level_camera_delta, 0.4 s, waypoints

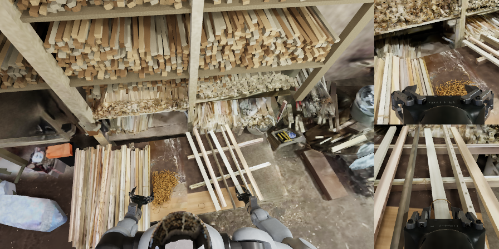R 379 1485 320, -17 67 73, 97 0 23, 44. L -239 1286 275, 11 59 80, 98 4 -17, 102. Camera 1527, 1 87 49, 100 -1 0

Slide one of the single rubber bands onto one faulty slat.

R500501500500501500515
